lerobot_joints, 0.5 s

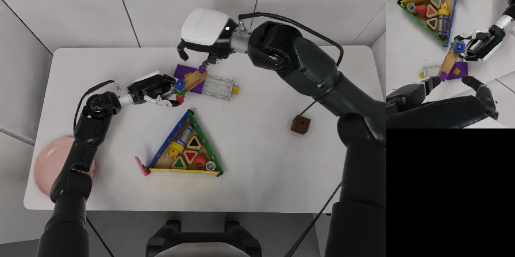R joints -71 -33 49 9 -12 -6 38, 512 -1 283, 3 12 -99, 38 92 12, 36, tips -12 124 171, -9 183 169, -14 119 104, -35 126 109, -55 129 107. L joints -39 25 -26 36 -24 -3 -49, 477 49 136, -56 -82 -12, 83 -56 -1, 14, tips 2 132 172, 0 169 169, 10 120 106, 31 124 110, 49 127 105. Camera 150 -7 849, 32 2 -95, -2 -100 -3
{"right_j1.pos": -71.0, "right_j2.pos": -33.5, "right_j3.pos": 48.6, "right_j4.pos": 8.9, "right_j5.pos": -12.1, "right_j6.pos": -6.4, "right_j7.pos": 38.2, "right_grip.pos": 37, "right_thumb_x.pos": -11.9, "right_thumb_y.pos": 123.8, "right_thumb_z.pos": 171.3, "right_index_x.pos": -9.4, "right_index_y.pos": 182.5, "right_index_z.pos": 168.6, "right_middle_x.pos": -13.7, "right_middle_y.pos": 119.1, "right_middle_z.pos": 104.2, "right_ring_x.pos": -34.7, "right_ring_y.pos": 125.6, "right_ring_z.pos": 109.1, "right_little_x.pos": -54.6, "right_little_y.pos": 129.3, "right_little_z.pos": 106.5, "left_j1.pos": -39.3, "left_j2.pos": 24.8, "left_j3.pos": -25.8, "left_j4.pos": 35.5, "left_j5.pos": -24.0, "left_j6.pos": -3.2, "left_j7.pos": -48.8, "left_grip.pos": 15, "left_thumb_x.pos": 2.2, "left_thumb_y.pos": 132.1, "left_thumb_z.pos": 171.9, "left_index_x.pos": -0.1, "left_index_y.pos": 169.1, "left_index_z.pos": 168.9, "left_middle_x.pos": 10.4, "left_middle_y.pos": 120.4, "left_middle_z.pos": 106.5, "left_ring_x.pos": 30.7, "left_ring_y.pos": 123.8, "left_ring_z.pos": 110.2, "left_little_x.pos": 48.7, "left_little_y.pos": 127.5, "left_little_z.pos": 104.9}

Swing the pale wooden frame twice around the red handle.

{"right_j1.pos": -67.8, "right_j2.pos": -32.8, "right_j3.pos": 51.0, "right_j4.pos": 10.8, "right_j5.pos": -17.1, "right_j6.pos": -12.4, "right_j7.pos": 33.7, "right_grip.pos": 44, "right_thumb_x.pos": -11.9, "right_thumb_y.pos": 124.0, "right_thumb_z.pos": 171.2, "right_index_x.pos": -9.4, "right_index_y.pos": 182.5, "right_index_z.pos": 168.6, "right_middle_x.pos": -13.7, "right_middle_y.pos": 119.1, "right_middle_z.pos": 104.2, "right_ring_x.pos": -34.7, "right_ring_y.pos": 125.6, "right_ring_z.pos": 109.1, "right_little_x.pos": -54.6, "right_little_y.pos": 129.3, "right_little_z.pos": 106.5, "left_j1.pos": -36.2, "left_j2.pos": 26.1, "left_j3.pos": -25.4, "left_j4.pos": 35.2, "left_j5.pos": -23.0, "left_j6.pos": -6.3, "left_j7.pos": -48.1, "left_grip.pos": 0, "left_thumb_x.pos": 2.2, "left_thumb_y.pos": 131.6, "left_thumb_z.pos": 172.1, "left_index_x.pos": -0.1, "left_index_y.pos": 168.5, "left_index_z.pos": 168.7, "left_middle_x.pos": 10.4, "left_middle_y.pos": 120.4, "left_middle_z.pos": 106.5, "left_ring_x.pos": 30.7, "left_ring_y.pos": 123.8, "left_ring_z.pos": 110.2, "left_little_x.pos": 48.7, "left_little_y.pos": 127.5, "left_little_z.pos": 104.9}
